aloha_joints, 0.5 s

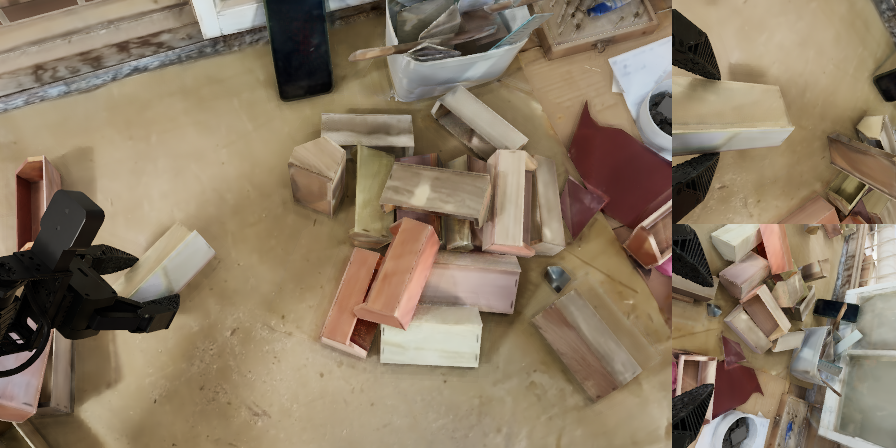R joints 23 -24 -70 -151 5 74 97, 266 -436 200, 73 34 -59, 41 -91 -1, 95. L joints -68 59 -68 -108 65 58 -24, 475 143 38, 20 -55 -81, -85 -51 14, 74. Camera 153 17 944, 33 -11 -94, -31 -95 0
[-1.195, 1.035, -1.184, -1.886, 1.137, 1.007, -0.419, 0.78, 0.403, -0.421, -1.220, -2.640, 0.082, 1.289, 1.693, 1.00]

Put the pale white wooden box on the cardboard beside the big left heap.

[-1.173, 1.050, -1.207, -1.860, 1.093, 0.958, -0.455, 0.49, 0.403, -0.421, -1.220, -2.640, 0.082, 1.289, 1.693, 1.00]
